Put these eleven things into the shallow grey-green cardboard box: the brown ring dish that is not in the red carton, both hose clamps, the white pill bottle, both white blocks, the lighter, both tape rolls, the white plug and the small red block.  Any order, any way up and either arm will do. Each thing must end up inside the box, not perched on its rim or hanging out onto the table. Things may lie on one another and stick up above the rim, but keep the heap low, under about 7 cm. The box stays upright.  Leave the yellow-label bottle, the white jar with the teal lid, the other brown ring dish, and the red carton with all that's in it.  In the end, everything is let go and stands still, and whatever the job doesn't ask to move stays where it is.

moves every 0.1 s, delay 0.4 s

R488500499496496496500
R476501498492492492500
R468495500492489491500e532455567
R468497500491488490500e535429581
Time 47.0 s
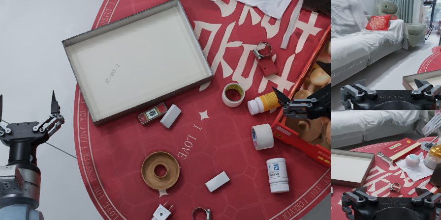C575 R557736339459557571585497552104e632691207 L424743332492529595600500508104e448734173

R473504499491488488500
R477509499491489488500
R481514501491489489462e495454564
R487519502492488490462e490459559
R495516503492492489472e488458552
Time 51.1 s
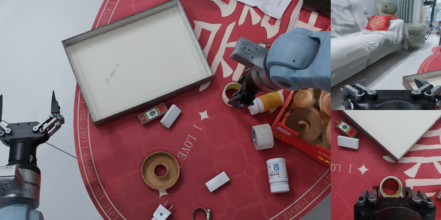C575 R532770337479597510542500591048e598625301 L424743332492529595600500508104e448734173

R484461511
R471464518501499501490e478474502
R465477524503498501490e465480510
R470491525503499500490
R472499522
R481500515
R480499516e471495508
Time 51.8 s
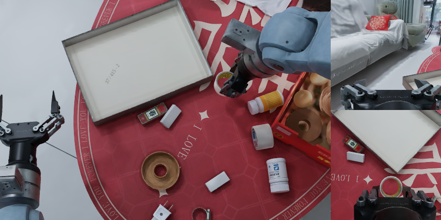C575 R525756341479597510542500591048e595618300 L424743332492529595600500508104e448734173

R475501518501499500490e463495510
R470499524
R483500515
R480500515
R474501518e469503506
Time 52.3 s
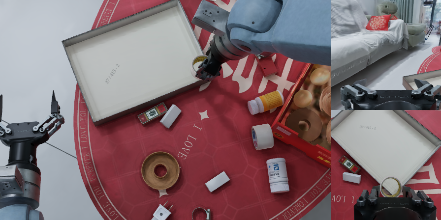C575 R512755349479597511541499591048e580616305 L424743332492529595600500508104e448734173

R467499522501499501490e464504507
R482499517
R483501516
R474501518501500501490
R466500522
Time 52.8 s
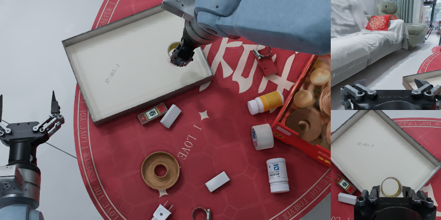C575 R499755357478597511540498592048e566617308 L424743332492529595600500508104e448734173

R480500515
R483508514
R482516514501499500490
R480518512
R484514511
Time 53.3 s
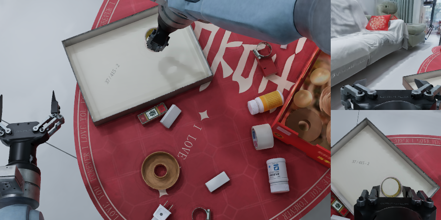C575 R487755365478597512539497592048e555622311 L424743332492529595600500508104e448734173

R491507508
R496508504
R498510502
R498512500
R499509501
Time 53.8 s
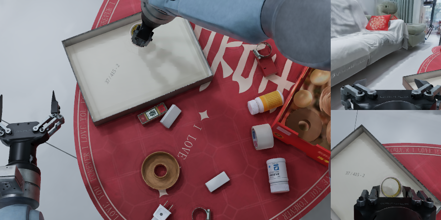C575 R479762370477597513538497592048e547630312 L424743332492529595600500508104e448734173

R499508503e504510502
R499508502e504510502
R498508501
R499506502
R498503502501500501514
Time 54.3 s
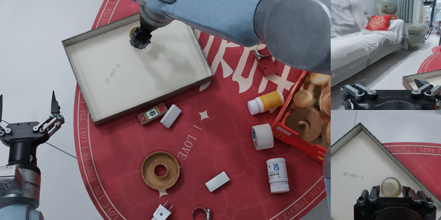C575 R478766370477597513538496592048e546634313 L424743332492529595600500508104e448734173

R498502501501500501512
R499501499500500500510
hold
hold
hold
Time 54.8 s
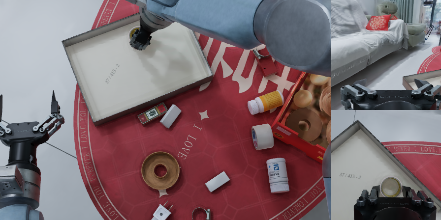C575 R478769371477596514538496592052e546637314 L424743332492529595600500508104e448734173

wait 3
R502486498500498499500
R504470496500497498500
R513468491500495498500
R522478483499494497500
R528485477499494495500
R527488476499494495500
